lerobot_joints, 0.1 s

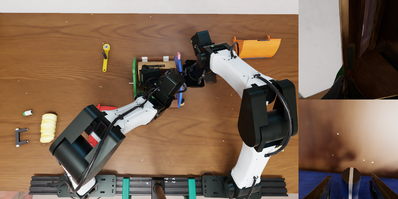R joints 15 119 85 -47 -13 102, 398 -109 41, 9 25 -96, -99 -5 -10, 40. L joints -44 110 60 6 -55 58, 415 55 114, 86 32 -38, -40 -2 -92, 3. Camera 63 34 786, 32 0 -95, 1 -100 0
{"right_j1.pos": 15.5, "right_j2.pos": 119.5, "right_j3.pos": 84.9, "right_j4.pos": -47.2, "right_j5.pos": -12.8, "right_j6.pos": 101.8, "right_grip.pos": 44, "left_j1.pos": -44.3, "left_j2.pos": 110.2, "left_j3.pos": 59.7, "left_j4.pos": 5.8, "left_j5.pos": -55.4, "left_j6.pos": 58.0, "left_grip.pos": 3}

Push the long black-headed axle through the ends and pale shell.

{"right_j1.pos": 15.5, "right_j2.pos": 119.5, "right_j3.pos": 84.9, "right_j4.pos": -47.2, "right_j5.pos": -12.8, "right_j6.pos": 101.8, "right_grip.pos": 44, "left_j1.pos": -44.3, "left_j2.pos": 110.2, "left_j3.pos": 59.7, "left_j4.pos": 5.8, "left_j5.pos": -55.4, "left_j6.pos": 58.0, "left_grip.pos": 27}
